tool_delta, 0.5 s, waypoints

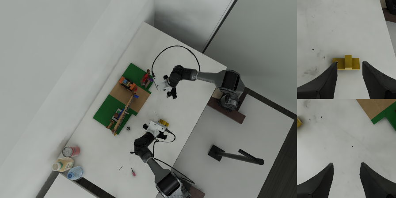R 111 1369 269, -16 95 -25, -34 19 92, 40. L 73 1370 79, 52 68 52, 83 -27 -48, 38. Camera 1440, 0 99 17, 100 0 0

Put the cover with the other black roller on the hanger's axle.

R506513504494502498501 L500500500500500500499
